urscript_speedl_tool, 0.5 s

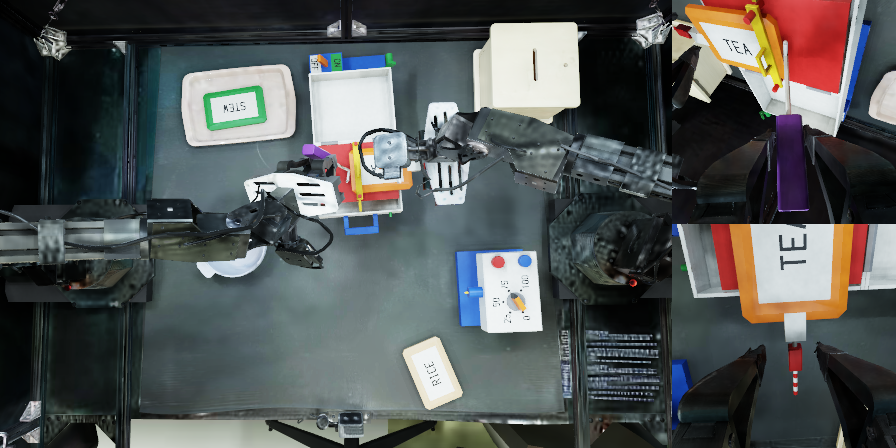R 133 748 150, -17 99 0, -6 -1 100, 38. L -36 684 148, 45 71 54, -87 48 9, 20. Camera 871, -2 100 7, 100 2 0

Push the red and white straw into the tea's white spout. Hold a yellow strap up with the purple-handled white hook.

speedl(in_tool([0.002, -0.002, -0.010, 0.02, 0.54, -0.01]), a=5) # right
rq_move(100) # right
speedl(in_tool([-0.016, -0.003, -0.023, 0.00, 0.00, 0.00]), a=5) # left
rq_move(255) # left
